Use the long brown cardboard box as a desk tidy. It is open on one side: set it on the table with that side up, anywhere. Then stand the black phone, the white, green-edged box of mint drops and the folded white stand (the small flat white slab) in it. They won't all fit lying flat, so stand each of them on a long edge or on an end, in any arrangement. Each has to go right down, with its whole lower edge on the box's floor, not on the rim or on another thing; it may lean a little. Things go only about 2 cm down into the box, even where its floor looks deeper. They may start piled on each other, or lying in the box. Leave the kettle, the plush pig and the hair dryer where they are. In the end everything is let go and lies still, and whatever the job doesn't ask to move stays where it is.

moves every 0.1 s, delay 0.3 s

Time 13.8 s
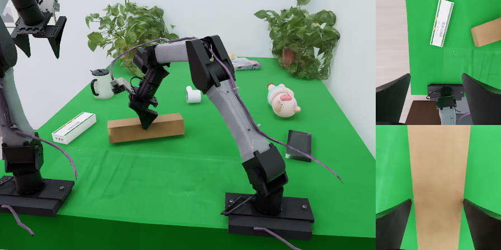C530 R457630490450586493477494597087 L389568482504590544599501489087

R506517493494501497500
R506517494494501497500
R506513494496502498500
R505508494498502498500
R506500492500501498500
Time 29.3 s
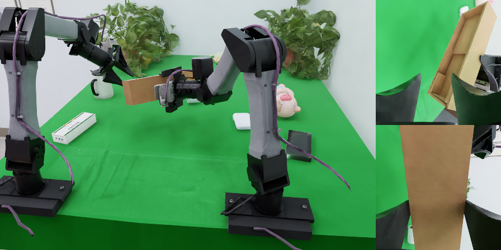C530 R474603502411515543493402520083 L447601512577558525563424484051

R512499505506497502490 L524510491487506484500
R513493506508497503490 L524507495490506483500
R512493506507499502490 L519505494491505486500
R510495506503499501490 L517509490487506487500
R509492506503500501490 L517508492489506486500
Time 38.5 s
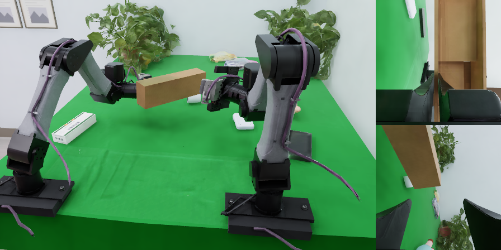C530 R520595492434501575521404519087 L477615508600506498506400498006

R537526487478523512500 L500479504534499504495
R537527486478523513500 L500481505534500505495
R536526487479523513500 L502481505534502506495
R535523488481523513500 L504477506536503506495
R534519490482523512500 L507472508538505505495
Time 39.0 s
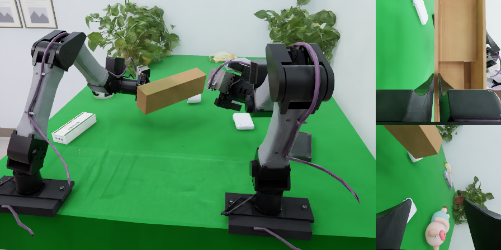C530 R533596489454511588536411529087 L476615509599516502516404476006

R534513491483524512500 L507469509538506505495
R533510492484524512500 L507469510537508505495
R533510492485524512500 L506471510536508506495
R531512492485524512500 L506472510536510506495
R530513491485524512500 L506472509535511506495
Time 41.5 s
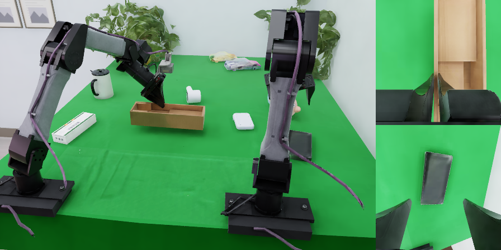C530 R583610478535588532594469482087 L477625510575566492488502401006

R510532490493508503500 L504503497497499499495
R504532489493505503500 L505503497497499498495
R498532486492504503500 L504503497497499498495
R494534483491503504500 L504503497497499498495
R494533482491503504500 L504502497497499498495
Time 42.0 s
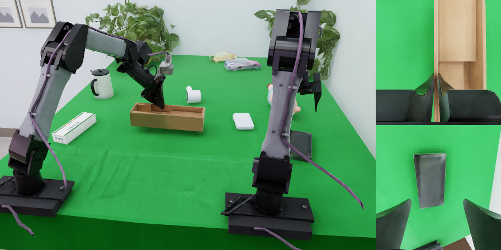C530 R590615479536590523591472469087 L476625510575566492488502401006

R494531483491503504500 L505501497497499498495
R494529483491503504500 L505501497497499498495
R493529483491503504500 L505501497497499498495
R493530482491503504500 L504501497497499498495
R493529482491503504500 L505501497497499498495
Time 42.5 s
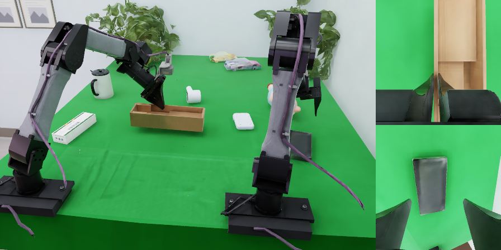C530 R591620480536590523591472469087 L476626510575566492488502401006

R493526482491503504500 L504502496497499499495
R493523482491503504500 L504501497497500499495
R493522482492503504500 L504501497497499499495
R494522482492503504500 L503501497497499499495
R493521482491503504500 L503501497497499499495
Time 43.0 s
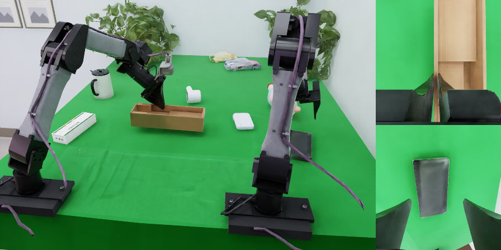C530 R591623480536590523591472469087 L477626510575566492488502401006

R493520483491503504500 L503501497497499499495
R493520483492503504500 L503501497497499499495
R493520483492503504500 L503501497497499499495
R493519483492502504500 L503501498497499499495
R493519483492502504500 L503501498
R493519483492502504500 L502500499
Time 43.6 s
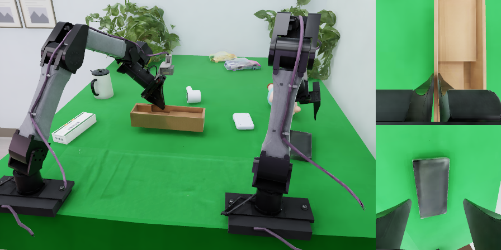C530 R591623480536591523591472468087 L477626510575566492488502401006

R493519483492502504500 L502500499
R493519483492502504500 L502499499
R494517486493502503500 L502499499
R496512490495502502500 L502499499
R497505495497502501500 L502499499
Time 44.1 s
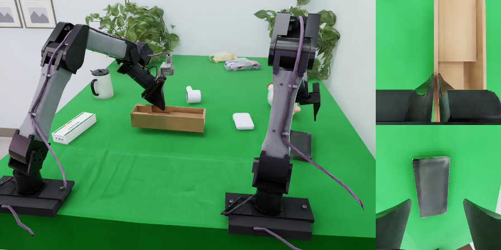C530 R591625478535591521591472469087 L477626510575566492489500401006

R498502496 L502499499
R499502497 L502499499
R499501498
R499501498
R499501498
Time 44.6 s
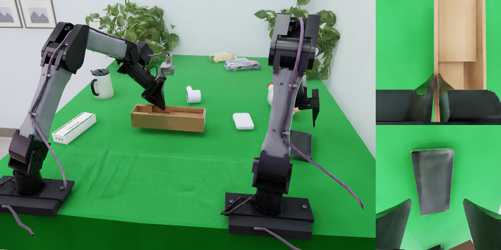C530 R589628476534593517591473468087 L477626510575566492489500401006

R499501498
R499501498
hold
hold
hold
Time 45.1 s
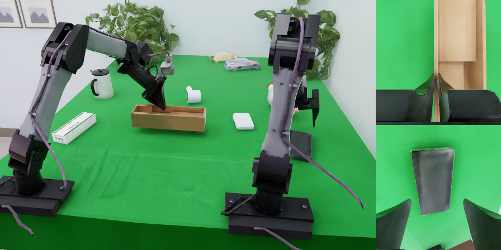C530 R589628475533593516591473468087 L478626510575565491489500401006

hold
hold
R500505500 L500505500
R500509500 L500510501
R500519499 L499515499
R500526497 L499519498
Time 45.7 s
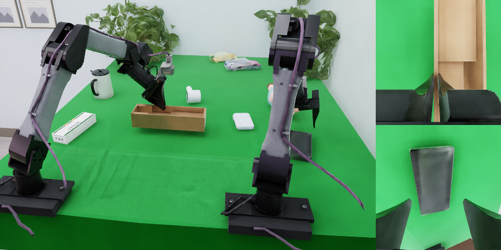C530 R589628475534593515591472468087 L478626510576565491489500401006

R500528495 L499517498
R500525495 L499515498
R503519496 L499512498
R505514495 L499510499
R508509495500499502500 L498509499
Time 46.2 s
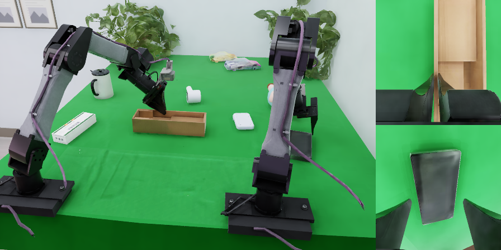C530 R589636475534593515590472468087 L478632510576565492489500401006

R509506494501499503500 L498509499
R507506496503498507500 L497509498
R504508497504497511500 L497508498
R503509498505497514500 L497509498
R502510499506497516500 L497509498
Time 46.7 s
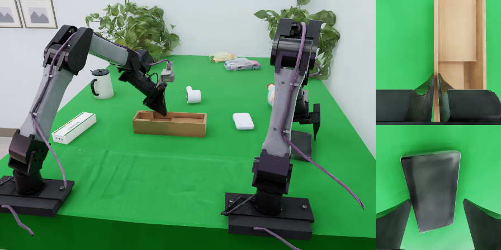C530 R592640474533593515590473466087 L478633510576564492489500401006

R500510501506496515500 L497509498
R499508503506496514500 L497509498
R498506505506496511500 L497509498
R498505506505496508500 L497508498
R498503506504496505500 L497508498
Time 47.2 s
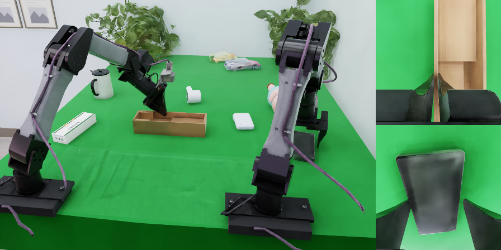C530 R594643472518597519593490464087 L478633510576564492489500401006

R498503506503496503500 L497508498
R498502506502496502500 L497508498
R499502505502497502500 L497508498
R499502505502497502500 L497508498
R498502505502497502500 L497508498
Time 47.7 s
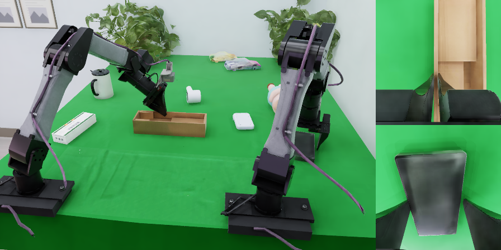C530 R594644472511597522593497464087 L478633510576564492489500401006

R498502505502497502500 L497508498
R498502505502497502500 L497508498
R499502505502497502500 L497508498
R499502505502497502500 L497508498
R499502505502497502500 L497509498
R499502505502498502500 L497509498
R498502505502498502500 L497508498
R498502505 L497508498
R498502505 L497508498
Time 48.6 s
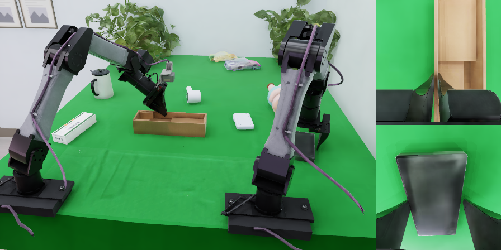C530 R594644472511597522594498465087 L478633510577564492489500401006

R499502505 L497508498
R499502504 L497509498
R499502503 L497508498
R499502503 L497508498
R499501503 L497508498
R499501503501499501460 L497508498499500502540
R499502503501499501460 L497508498499500501540
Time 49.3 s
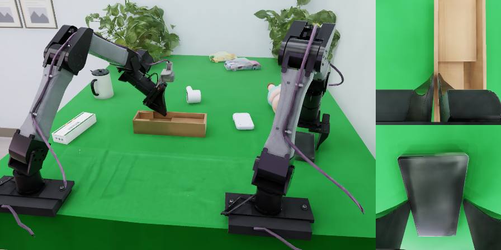C530 R594644472510597523594499466087 L478633510577564492489500401006

R500501502500500500460 L498507499499500501535
R500501501500500500460 L498505499499500501509
R501501501500500500460 L497505499499500502505
L497505499
R501501502 L497505499
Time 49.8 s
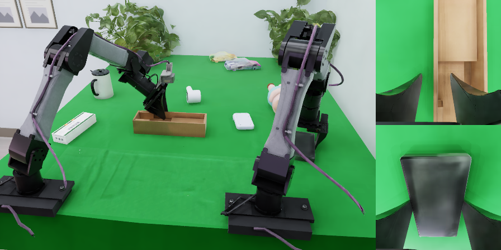C530 R593645472509597524594500466079 L478634510577564491489500401049

R501501502 L497505499
R501501502 L497505499
R501501502 L497505499
R501501502 L497505499
L497505499
R501495503502500499490 L498499499501500501500
R502490505503500498490 L498493500502500500500
R502475508507500496490 L499480501504500498500
R503461512510500494490 L500468502506500496500
R489451517514503497490 L496454500506498495500
R475444521516507501490 L493440498506496493500
R464451522516509506490 L488430496503493492500
R460461520515510510490 L485427494499491492500
R461469517514511512490 L480432492495489493500
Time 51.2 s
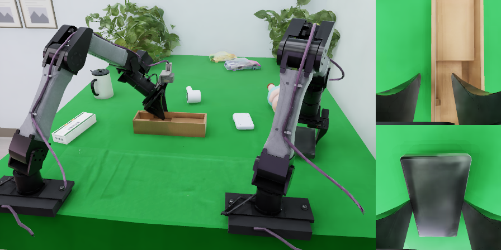C530 R593639474511595529594500465079 L478632509577563491489500401052

R458471515514511513490 L482437494493487493510
R455470516514511513490 L486437494492486494510
R454468518515511513490 L489436493491486494506
R466471514512509510490 L493445498495490494500
R466472513511509510490 L499440505498490492500
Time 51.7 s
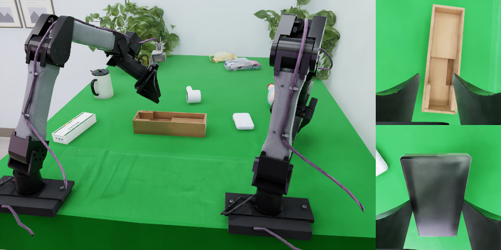C530 R578630480504592540588515456079 L473613505580560496500493400058

R464473514511509510490 L502437506498489492500
R456471516513510511490 L504431505496488492500
R465472513512508510490 L503437504498490492500
R465472511511509510490 L507441505498490492500
R464472512511509510490 L511446505496489492500
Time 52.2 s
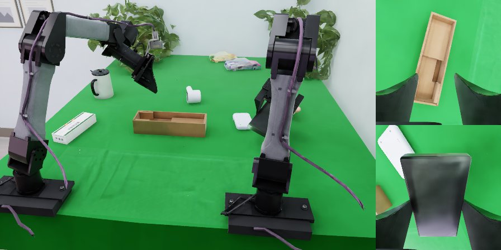C530 R565625486498587549581530449079 L471603503581558497513477404061

R457470514512509511490 L514446506494488492500
R467472511510508509490 L511455506495490493500
R469472510510510509490 L515467505495491494500
R467472512511511510490 L519477506494491495500
R461470513512511511490 L522482508492491495500
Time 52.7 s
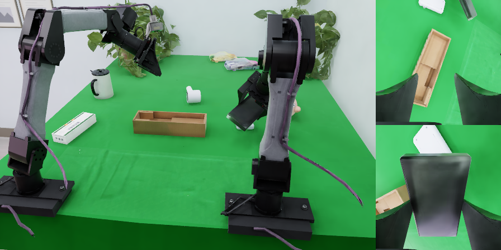C530 R548619492491581558571546447079 L475588506585552503525466409061

R470472510510510509490 L517483508494492496500
R471472510510511509490 L514485509496492496500
R470471512511512510490 L513485510498492496500
R463468513512512512490 L515486510498492496500
R473471509511510510490 L511488508499494497500
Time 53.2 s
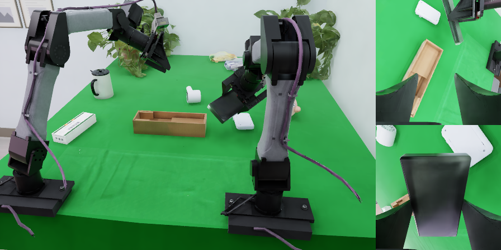C530 R535616496488576564562556445079 L482587506587550503529455416061

R474471509511512511490 L508489508500494498500
R472470511512513512490 L507487509501495498500
R467468512513513513490 L506487509502495498500
R469470511513513513490 L505486508503496498500
R476475509511514513490 L503484508504497498500
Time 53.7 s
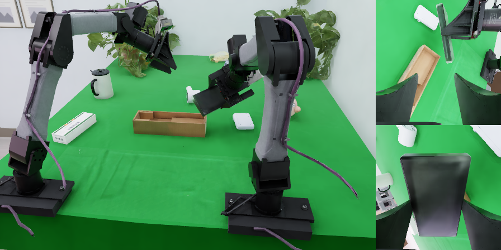C530 R522611501487568572549567445079 L486588507588548504532448421061

R483479507509513512490 L502484507505497499500
R491484505507511509490 L502484507506497499500
R493486505506509507490 L502483507506497498500
R493488505505508506490 L501483507506498498500
R492487504505507505490 L501483507505498498500
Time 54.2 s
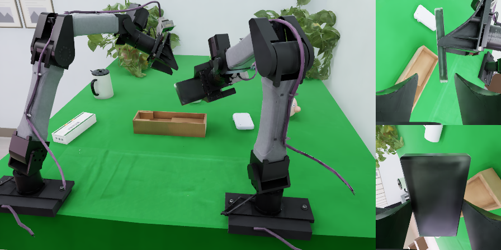C530 R509605505486556581533580450079 L487589508588548505533446423061

R492486504506506505490 L500484506505498499500
R494484505506506505490 L500484506505498499500
R494485504506505504490 L500483506506498498500
R494486504505505503490 L501483507506498498500
R494484504505504503490 L501483507506498498500
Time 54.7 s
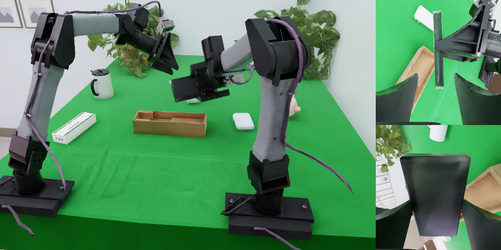C530 R505604506488553584525584451079 L487589508588548505534446423061

R496484504505503503490 L500483507506498498500
R498482504505503503490 L500483507506498498500
R499481504506503502490 L501483507506498498500
R499480504506503502490 L501483507506498498500
R499481504506502502490 L501483506506498498500
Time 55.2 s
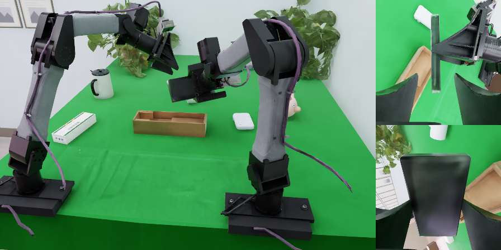C530 R503605506490553584523584450079 L487589508588548505533446423061

R499481503505502502490 L500483507506498498500
R499481503505502502490 L500483506506498498500
R499481503505502502490 L500484506505498498500
R499481503505502502490 L500484506505498499500
R499481503505502502490 L500483506505498498500
R499481503505502502490 L501483507506498498500
R499482503505502502490 L501483507506498498500
R499482503505501502490 L501483507506498498500
